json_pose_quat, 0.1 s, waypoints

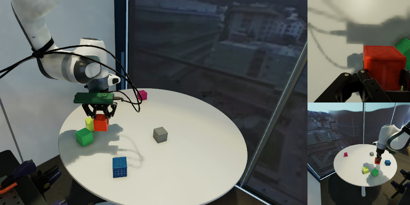R 489 92 129, 2 0 -100, -68 74 -1, 45. Camera 123 -460 578, 70 54 -47, 64 -77 8
{"arm": {"position": [0.489, 0.092, 0.129], "rotation": [0.010, -0.362, 0.932, -0.002], "gripper": 0.045}}

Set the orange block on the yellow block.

{"arm": {"position": [0.502, 0.155, 0.119], "rotation": [0.000, -0.364, 0.931, 0.002], "gripper": 0.005}}
